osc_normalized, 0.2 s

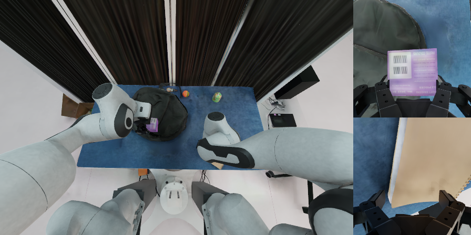R 278 -197 30, -39 -10 -92, -32 -92 24, 85. L 400 151 180, -1 -26 -97, -100 3 0, 58. Camera 187 1 848, 36 0 -93, 4 -100 1

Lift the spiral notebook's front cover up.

[0.092, -0.013, 0.080, -0.034, -0.127, 0.037, -1.00, 0.000, 0.000, 0.000, 0.000, 0.000, 0.000, 0.57]
